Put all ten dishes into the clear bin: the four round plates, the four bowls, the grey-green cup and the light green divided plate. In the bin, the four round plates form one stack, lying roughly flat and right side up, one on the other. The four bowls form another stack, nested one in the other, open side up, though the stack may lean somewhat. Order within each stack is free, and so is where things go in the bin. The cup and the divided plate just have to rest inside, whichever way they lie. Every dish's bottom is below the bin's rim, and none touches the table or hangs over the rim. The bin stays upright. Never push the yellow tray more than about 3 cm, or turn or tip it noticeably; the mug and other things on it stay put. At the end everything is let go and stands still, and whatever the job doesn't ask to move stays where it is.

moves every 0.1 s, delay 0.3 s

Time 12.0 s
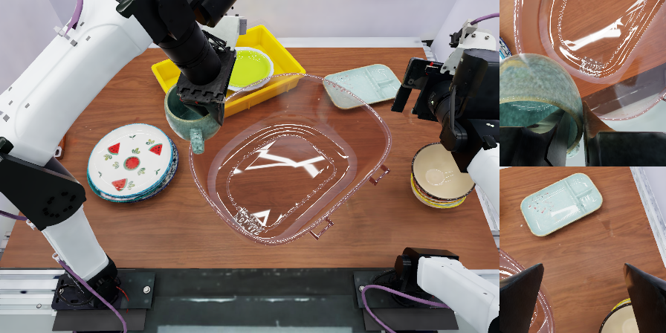C559 R586627368518542589598502479087 L490618342528595517588482455011

L511587513495517493491
L505582513498511491491
L506571516502507488491
L514549515505505486491
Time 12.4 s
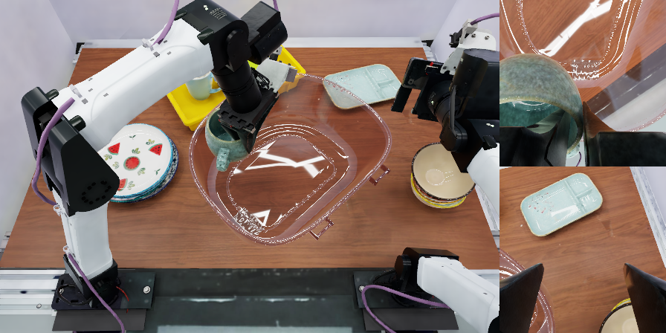C559 R586627368518542589598502479087 L498642340525597498574479436011

L519536512505505486491
L519525509503504487491
L516522506502504488491
L513521502500504490491
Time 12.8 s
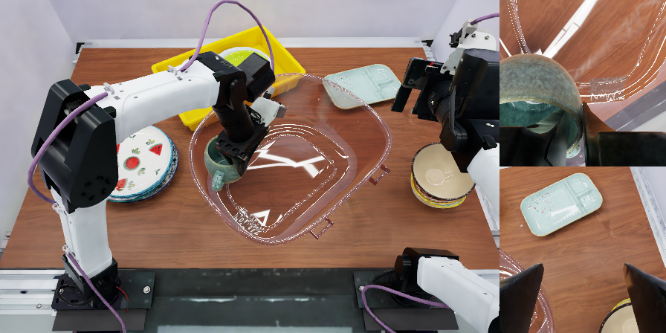C559 R586627368518542589598502479087 L495662343526597497572479434011

L510519500499503492491
L509512500499503492491
L509508499499503492491
L509508499499503492522
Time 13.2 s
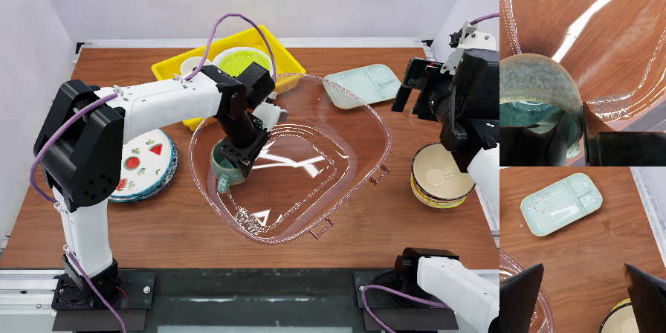C559 R586627368518542589598502479087 L497667344529596499571478433011

L509508499499503492522
L508508499499503492520
L506508497498503494500
L504506496497503495500
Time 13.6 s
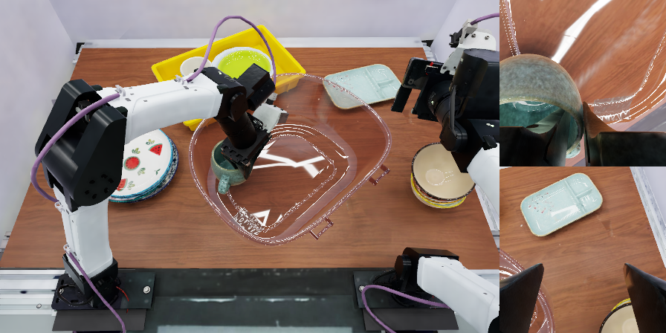C559 R586627368518542589598502479087 L497667345530595500571478433030

L504502498498502495500
L503501499498501497500
L497487498
L493471499
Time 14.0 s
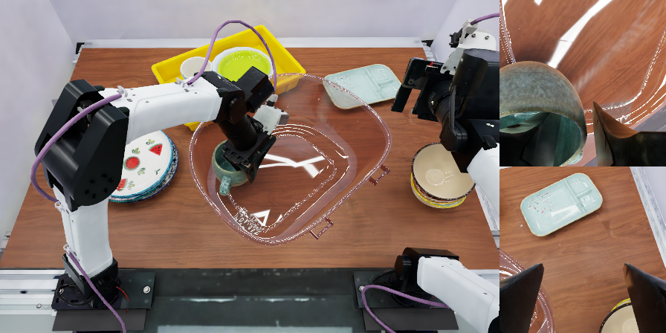C559 R586627368518542589598502479087 L499669345534594498568474431032

L486450499
L482429501
L485436500
L488455496
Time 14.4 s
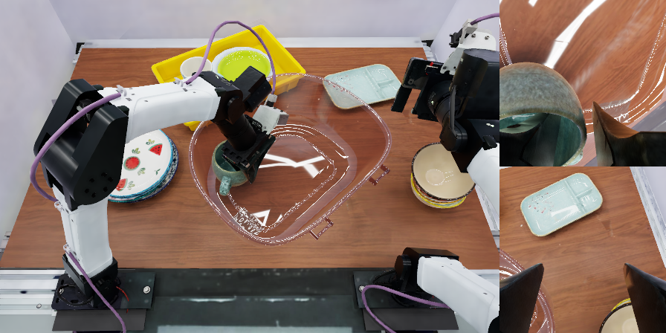C559 R586627368518542589598502479087 L497667344534594495568472432032

L490480490
L492493490497501504500
L495494493498500503500
L496493495
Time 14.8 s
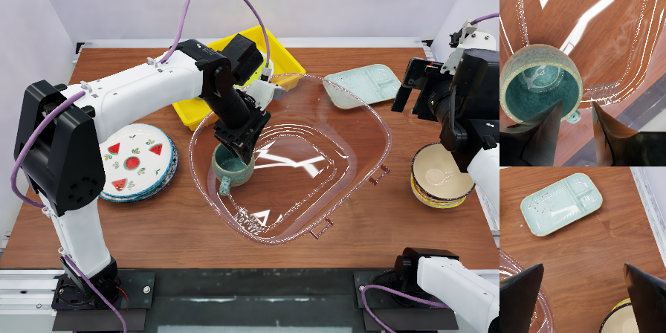C559 R586627368518542589598502479087 L495653346537593499567472431032

L498493497
L500493499
L501495501
L501497501
